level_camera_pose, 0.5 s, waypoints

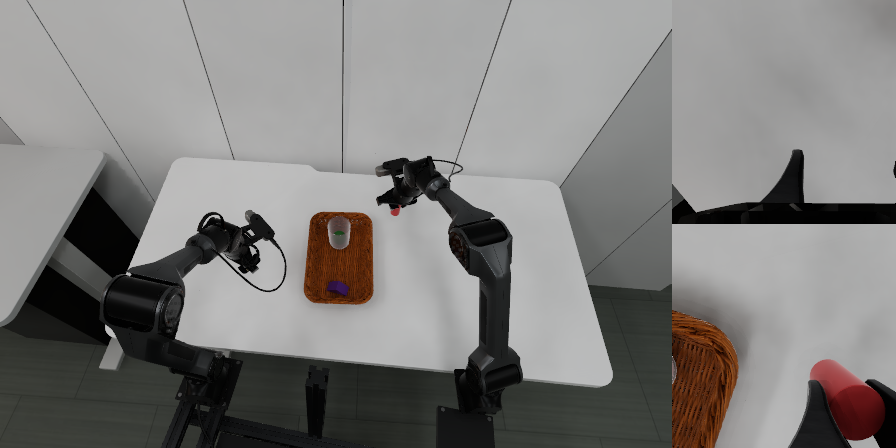R 165 892 656, -7 97 25, 96 0 28, 27. L -257 861 477, -5 95 30, 67 26 -70, 66. Camera 1012, -1 83 55, 100 2 0
R541723414493597525596500528027 L436715369495595530567526430066

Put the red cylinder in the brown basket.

R501724382490597524593500536016
